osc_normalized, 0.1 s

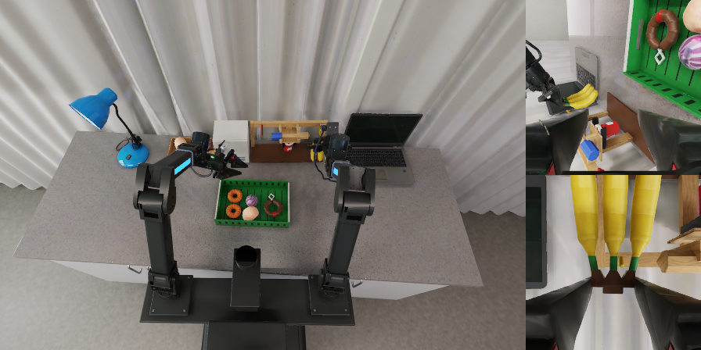R 560 -295 198, 88 1 -47, -1 100 0, 43. L 413 37 199, 5 -86 -51, -4 50 -86, 53. Camera -133 -39 1094, 50 0 -86, 0 -100 0

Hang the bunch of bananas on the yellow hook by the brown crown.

[0.039, 0.000, 0.006, 0.000, -0.006, 0.004, 0.22, 0.000, 0.000, 0.000, 0.000, 0.000, 0.000, -0.28]
